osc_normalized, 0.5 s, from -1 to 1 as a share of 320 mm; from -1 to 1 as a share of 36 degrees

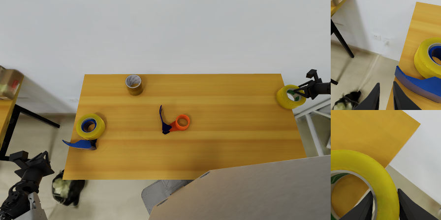R 208 -837 47, 54 9 -84, 16 -99 -1, 30. L 504 421 162, 81 -17 -56, -21 -98 0, 17. Base. Head -29 68. Camera 184 24 852, 33 -18 -93, -50 -87 0

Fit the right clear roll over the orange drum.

[-0.004, 0.015, 0.018, -0.006, 0.020, 0.012, 1.00, 0.000, 0.000, 0.000, 0.000, 0.000, 0.000, 0.62, 0.000, 0.000, 0.000, 0.000, 0.000]
